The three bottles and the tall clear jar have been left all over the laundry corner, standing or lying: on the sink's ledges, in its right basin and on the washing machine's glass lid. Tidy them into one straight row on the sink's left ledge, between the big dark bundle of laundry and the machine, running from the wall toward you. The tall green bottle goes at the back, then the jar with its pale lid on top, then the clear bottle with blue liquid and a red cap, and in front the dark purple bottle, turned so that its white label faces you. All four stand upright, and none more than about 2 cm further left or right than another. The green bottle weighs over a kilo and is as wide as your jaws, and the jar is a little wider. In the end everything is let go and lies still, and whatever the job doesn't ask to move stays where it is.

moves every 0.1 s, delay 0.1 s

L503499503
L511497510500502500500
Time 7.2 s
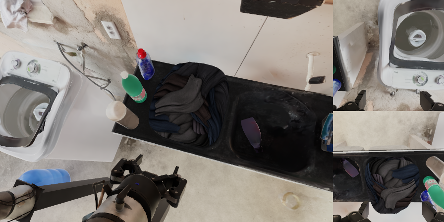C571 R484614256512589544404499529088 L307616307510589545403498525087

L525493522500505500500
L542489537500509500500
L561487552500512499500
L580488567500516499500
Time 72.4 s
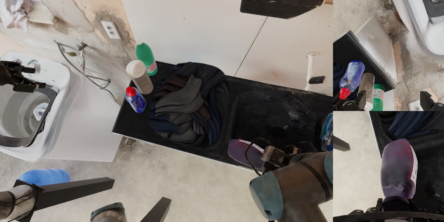C571 R571667253504600503547495588045 L357643338536587534433499574087

R428452460499472498490
R431458462499474498490
R440468468499478499490
R454478476499483499490
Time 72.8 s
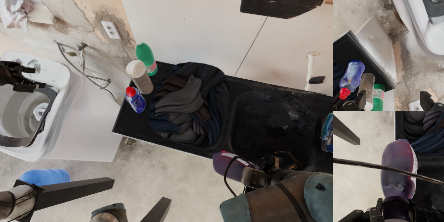C571 R555655243505600503526495596045 L357643338536587534433499574087

R470487484500489500490
R482493490500494500490
R491497495500497500490
R495499497
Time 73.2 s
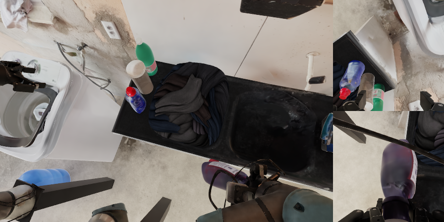C571 R546651239506600504515496599045 L357643338536587534433499574087

R498500499
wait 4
R497501503500498500490
R490501512502493500490
R477501525504485500490
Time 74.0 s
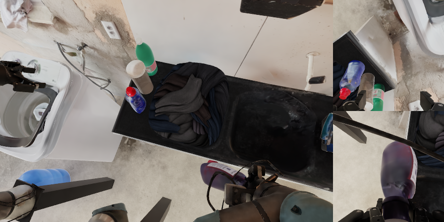C571 R545650239505600504514496599045 L357643338536587534433499574087

R461501541508475499490
R444501556511465498490
R426501568514456497490
R409500576517448496490
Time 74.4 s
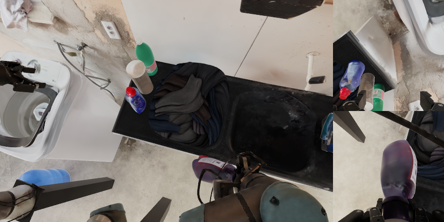C571 R537651247504599510496490599045 L357643338536587534433499574087

R393500580519442495490
R413499561515454496490
R404498559517451495490
R395497555518448494490
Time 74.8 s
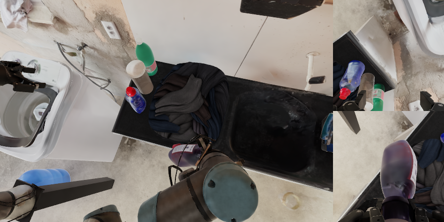C571 R512651266499597526451477584045 L357643338536587534433499574087

R380497554521442492490
R403497542517453493490
R396496537519452493490
R394496530520452492490
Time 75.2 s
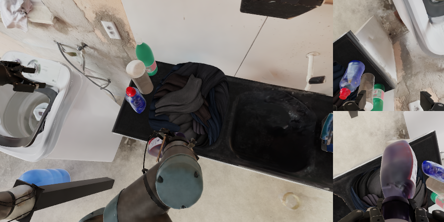C571 R487650278490592538420470551045 L357643338536587534433499574087

R389495525521450492490
R389495519522451492490
R398495513520456492490
R414495508518463494490
